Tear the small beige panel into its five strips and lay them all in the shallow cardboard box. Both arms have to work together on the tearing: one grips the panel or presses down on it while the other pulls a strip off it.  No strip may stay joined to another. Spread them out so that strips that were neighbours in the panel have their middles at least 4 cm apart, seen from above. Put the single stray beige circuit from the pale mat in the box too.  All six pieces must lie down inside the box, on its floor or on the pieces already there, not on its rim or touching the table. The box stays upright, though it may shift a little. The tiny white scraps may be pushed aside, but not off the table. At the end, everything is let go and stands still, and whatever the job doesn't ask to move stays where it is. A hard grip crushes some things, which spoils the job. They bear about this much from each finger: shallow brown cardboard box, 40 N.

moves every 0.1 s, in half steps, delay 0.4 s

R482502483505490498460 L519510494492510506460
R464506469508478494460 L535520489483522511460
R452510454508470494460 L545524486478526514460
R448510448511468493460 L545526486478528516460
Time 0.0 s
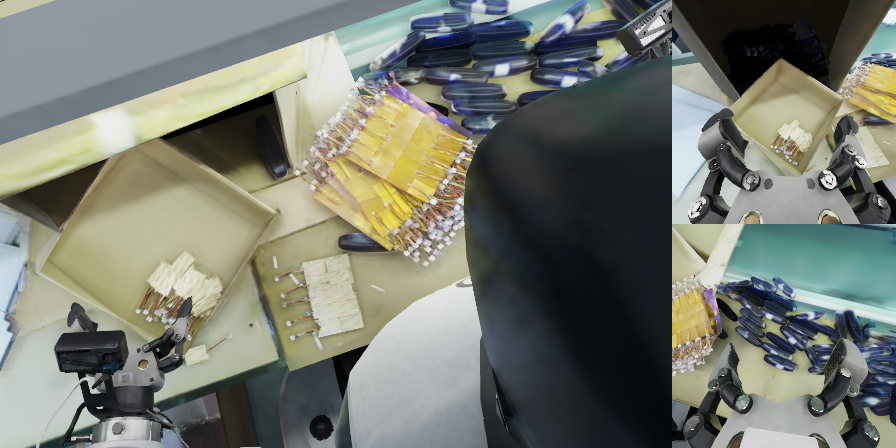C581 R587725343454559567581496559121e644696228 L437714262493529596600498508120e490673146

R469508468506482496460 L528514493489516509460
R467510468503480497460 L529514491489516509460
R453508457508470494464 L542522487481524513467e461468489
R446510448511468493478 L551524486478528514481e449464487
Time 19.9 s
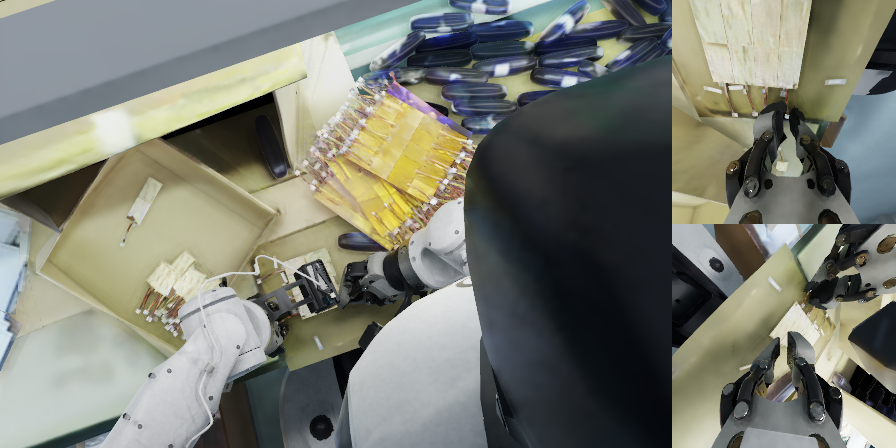C581 R503767264435572475425444534009e619702291 L479766259518598510547500412003e430682186

R498518499 L530500474499498497499
R496518499 L532500475499498497499
R497520497 L520500486
R497522497 L511500491
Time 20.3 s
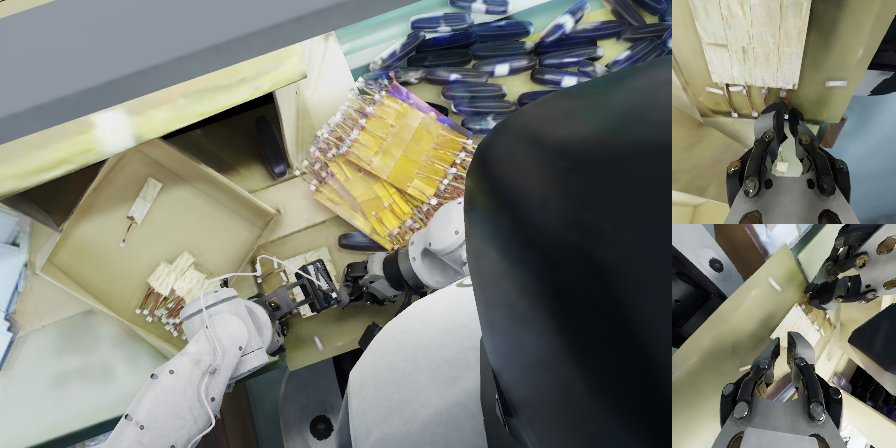C581 R504768264435572475425444535009e619702292 L480766258518598511547501412002e430683185

R499514496 L503496492485500493499
R501510496 L501492490472500484499
R503510499 L495488496470500483499
R504510501 L491488497469500485499
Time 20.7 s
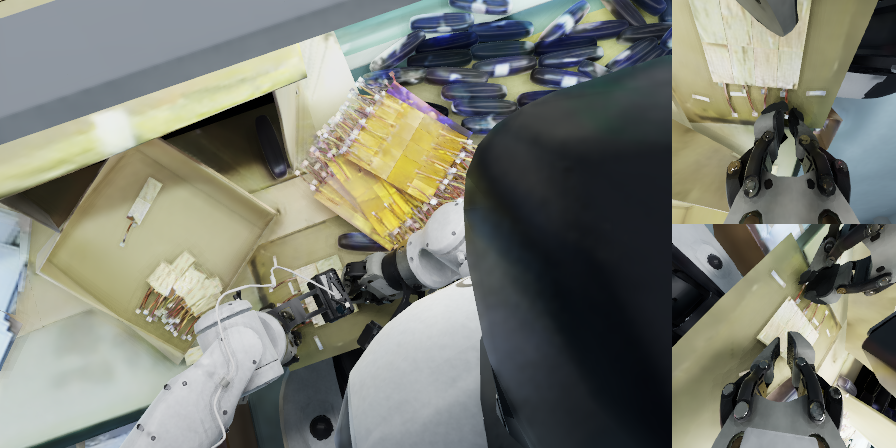C581 R503771264435572475425444534009e618702291 L484766255518598511548500412002e431684185

R506510502 L487484494484500492499
R506508502 L485482493
R504508501 L487478487515500507499e471450480
R504508501 L489478490529500514499e470436464
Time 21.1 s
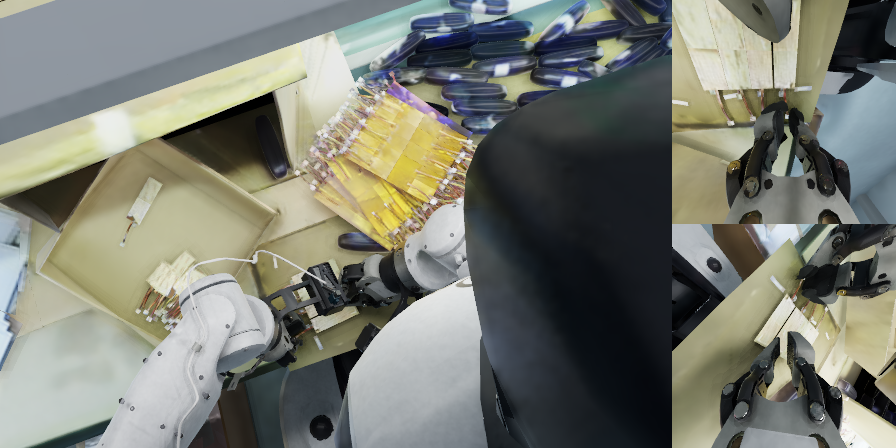C581 R502771263434571475425443534009e617702291 L485764252529595490547477415002e431685188

R509498503 L495482484521502512499
R511492504 L504488482511500506499
R511488504 L500492494511500506499
R508486503 L499492496508500503499
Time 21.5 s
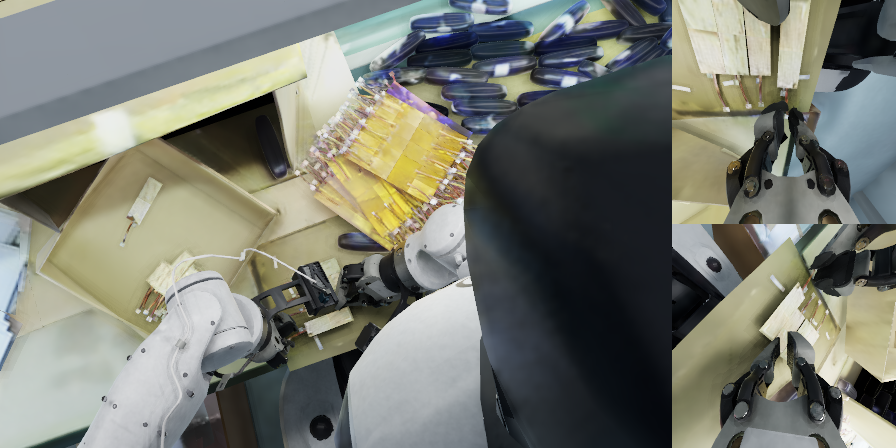C581 R502772263434571475425443535009e618702291 L481760252525597498548486414002e427679188

R503484503 L499494496506500502499
R503484503 L498494499507500504499
R501484503 L501494496508500503499
R501484503 L501494496506500502499
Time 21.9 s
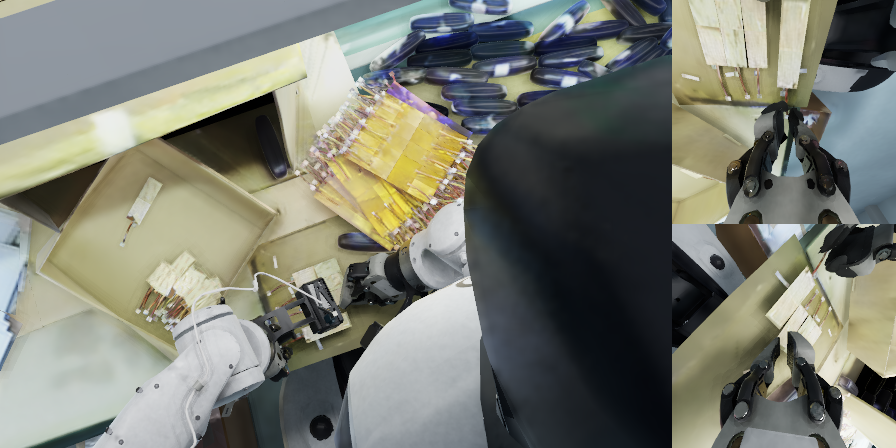C581 R505771264436572475424444534009e619702292 L481758249521598504548493413002e425673184

R499488502 L499496496
R499494502
R497496501
R497496501
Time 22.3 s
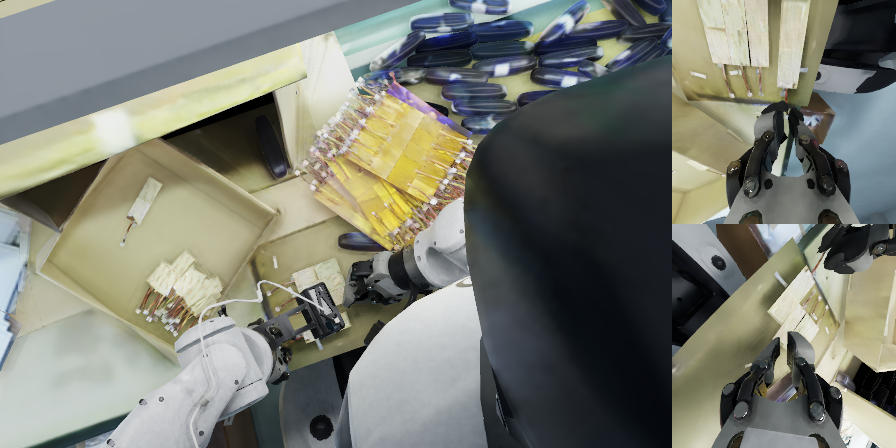C581 R506768264436572475424444534009e620701292 L481757249519598510549499413002e424671182

R498496499
R498496499
R498496499
hold
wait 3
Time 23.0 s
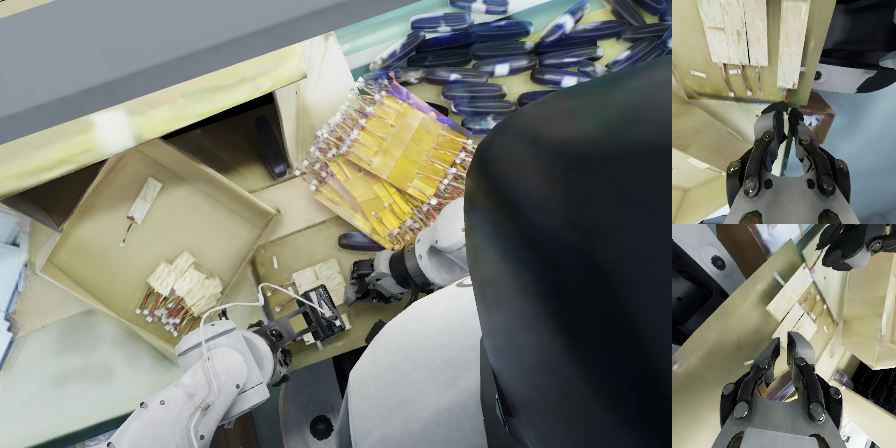C581 R506768264435572475424444534009e621700292 L481757249519598510549499413002e423669182

L487482508502494501499
L473464518502488501499
L453440533500480500499
L442426541500474500499
L435438548503476503499
L440456545503480503499
L444464540503480503499
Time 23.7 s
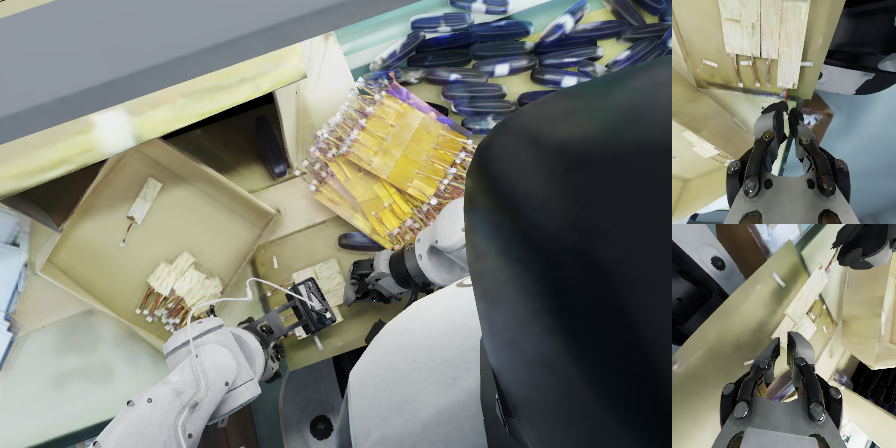C581 R506767264435572475425444534009e621700292 L477750251519598510557498418002e421663184

L461480529503488503499
L459492528501486503499
L447496537500480500499
L433496547502476501499
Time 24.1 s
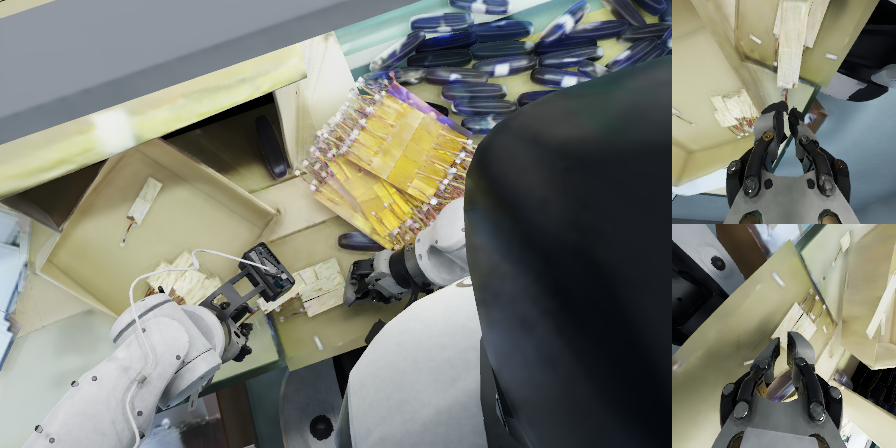C581 R506767264435572475425444534009e621700292 L466740258517598514569499427002e417652186

L457498532502486501499
L461508529502486501499e508542494
L452518536500480500499e513562494
L447522539500476500499
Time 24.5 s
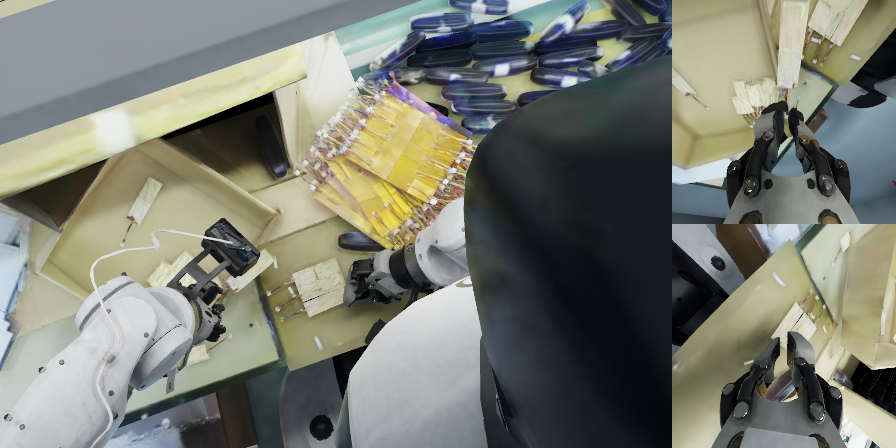C581 R506767264435572475425444534009e621700292 L454738266514598516578499438002e416650187

L456536536501480498499
L463552528501482498499
L472552520501486498499
L485546514500492500499
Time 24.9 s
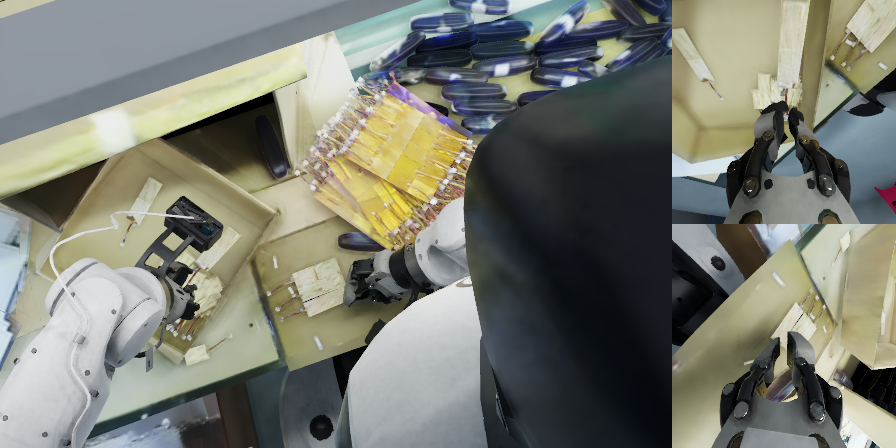C581 R506767264435572475425444534009e621700292 L445741272510598518586501448002e418658187

L493540508500494500499
L501528504
L499510502501500498514
L501500503501500498511
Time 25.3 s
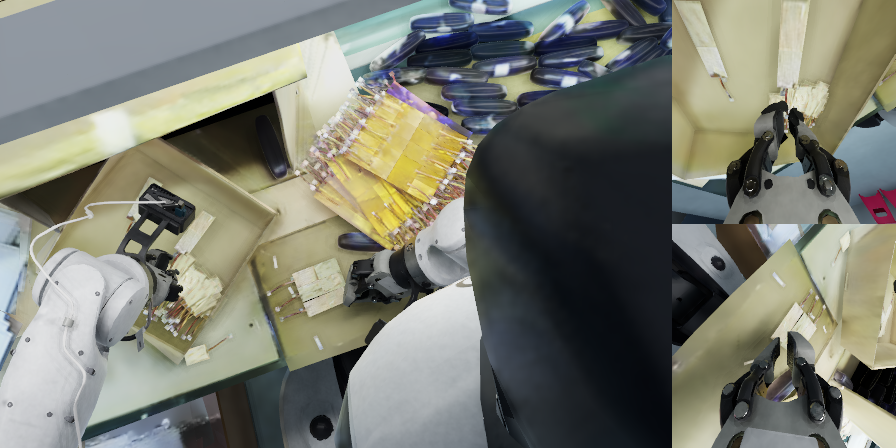C581 R506767264435572475425444534009e621700292 L439749276508598519590501456002e420667188

L500474500498500499507
L498446499
L496458505
L499488502
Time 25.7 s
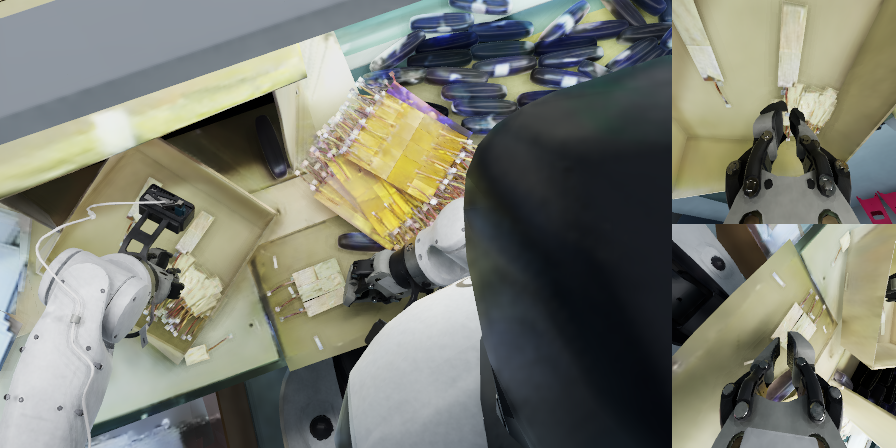C581 R506767264435572475425444534009e621700292 L438754277509598520591500458011e421670189

L503502497
hold
hold
hold
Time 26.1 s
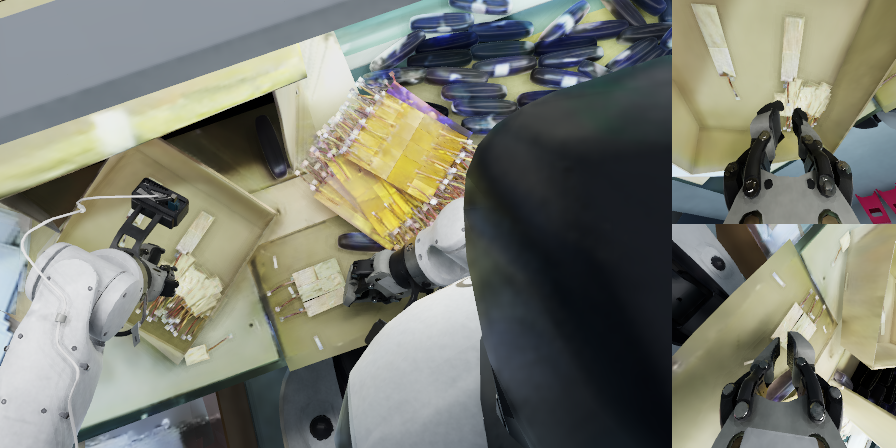C581 R506767264435572475425444534009e621700292 L438747277509598519591500458012e420666188

L513482492501508498500
L527464482500518500500
L541462478502526501500
L557468475502528501500
L548478478500522500500
L553486480500524500500
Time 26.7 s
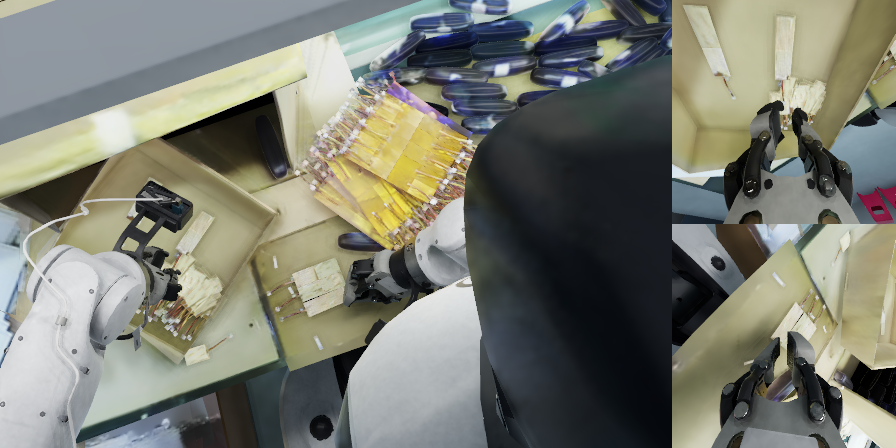C581 R506767264435572475425444534009e621700292 L440744275510598518588500453012e419663188

L562492479500528500500
L555496481499522497500
L556500485501522498500
L563502481500528500500
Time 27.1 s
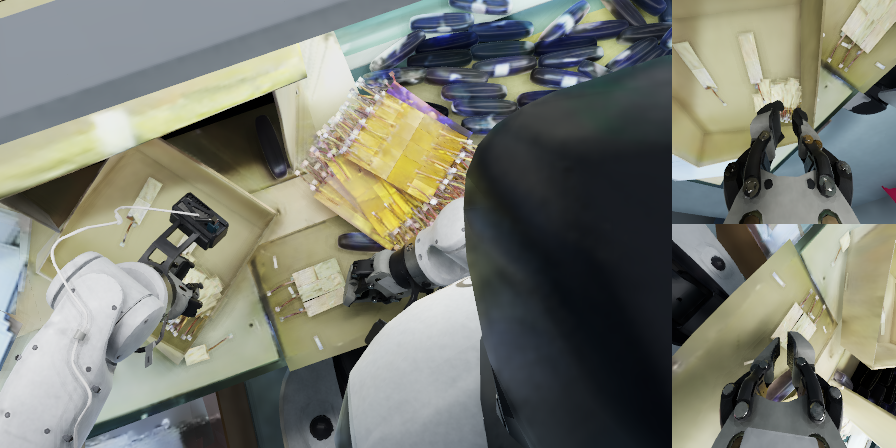C581 R506767264435572475425444534009e621700292 L451739271512598517578501438012e418658187

L565502482501524498500
L558514486501524498500
L560528480501528498500
L549524485501522498500
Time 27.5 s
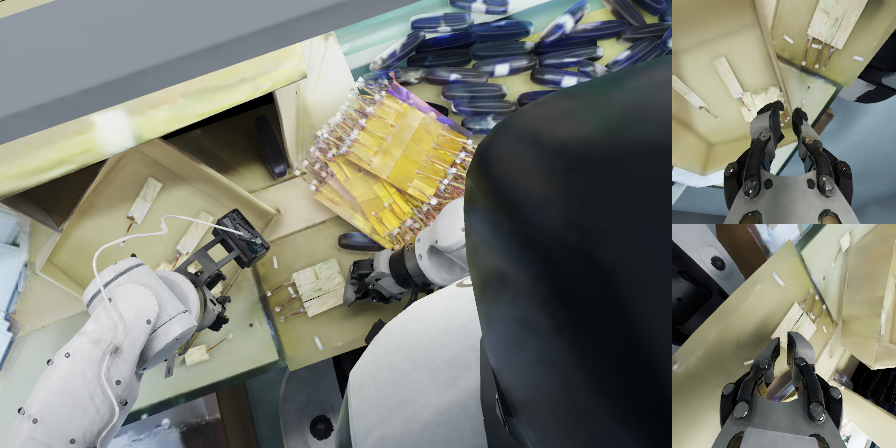C581 R506767264435572475425444534009e621700292 L461739267515598514567500426012e419661187

L534534488499516497500
L522544493501514498500
L518544491499512497500
L517538489498510499500
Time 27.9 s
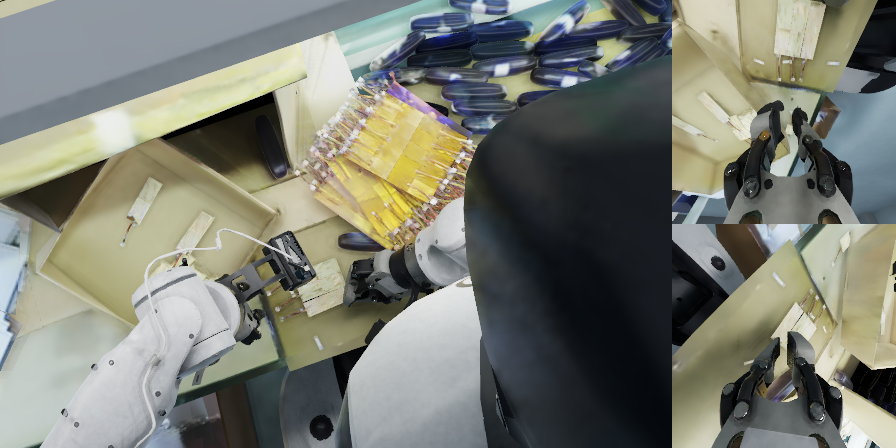C581 R506767264435572475425444534009e621700292 L473742263517598511553501415012e421670188

L513530494498508499500
L511524493499506497500
L505520498501506498500
L506516496
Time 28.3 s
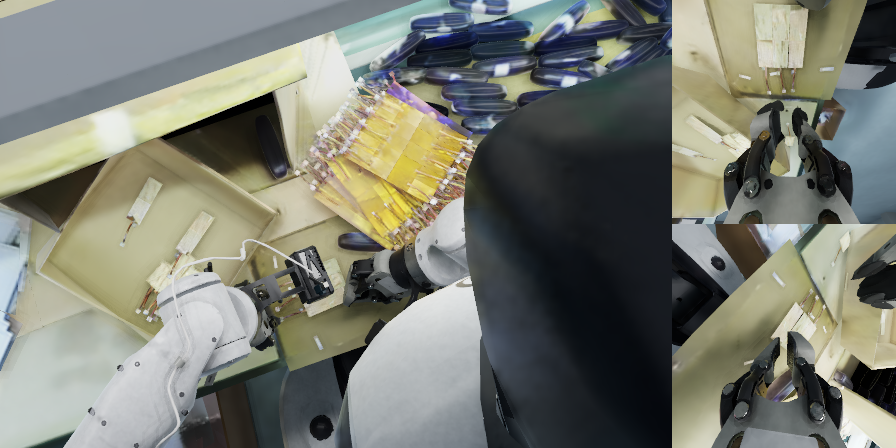C581 R506767264435572475425444534009e621700292 L477751261518598510543501410012e424676188

L506514496498502499500
L505514498498504499500
L505516498
L504514499500504500500
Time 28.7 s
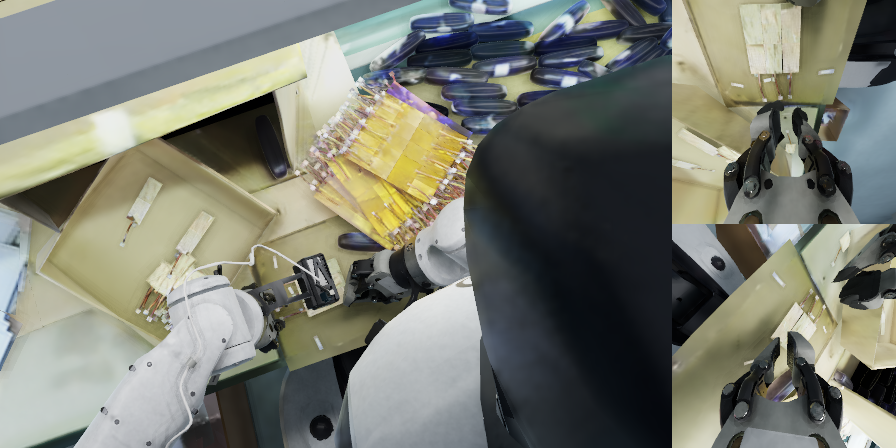C581 R506767264435572475425444534009e621700292 L479754261519598509539501408012e426678188

L504510499
L502504501
Le494494504
hold
